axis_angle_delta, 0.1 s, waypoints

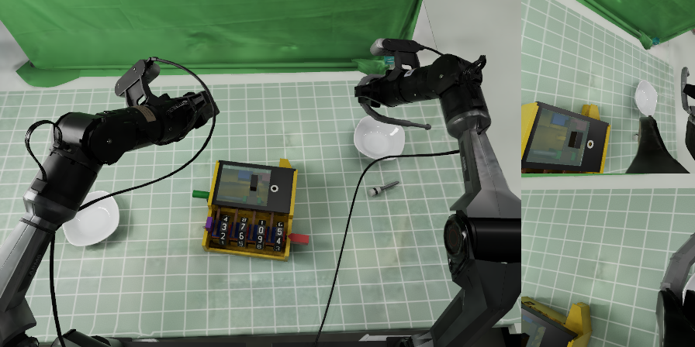R 492 -222 217, 45 37 -81, 23 -93 -29, 13. L 373 94 330, 61 -49 -62, 8 -75 66, 28. Camera -1 -1 860, 44 0 -90, 0 -100 0

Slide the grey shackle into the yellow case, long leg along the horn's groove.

right position: -2.4 3.9 3.5; rotation: 0.55 -0.50 0.67 5.0; gripper: 0.0
left position: 0.9 -2.3 1.2; rotation: -0.98 0.11 -0.14 4.4; gripper: 2.9
